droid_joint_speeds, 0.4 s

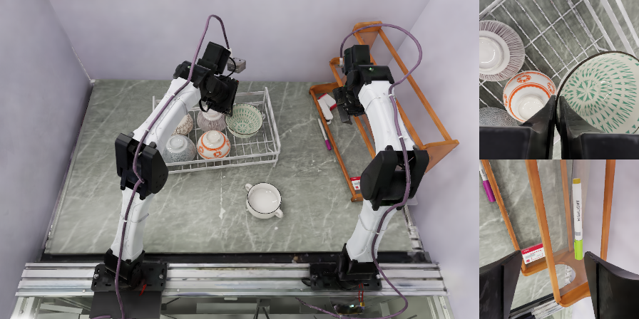R joints 2 112 113 -66 26 -12, 428 -370 227, 39 -42 -81, 4 -88 48, 74. L joints -27 128 133 -61 11 -3, 453 33 203, 40 -43 -81, -51 -84 19, 5. Camera -181 36 967, 52 -4 -85, -1 -100 4

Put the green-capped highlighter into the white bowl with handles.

[0.00, 0.01, 0.01, -0.01, 0.01, -0.03, 0.21, 0.00, 0.00, -0.01, 0.01, 0.00, 0.00, 1.00]
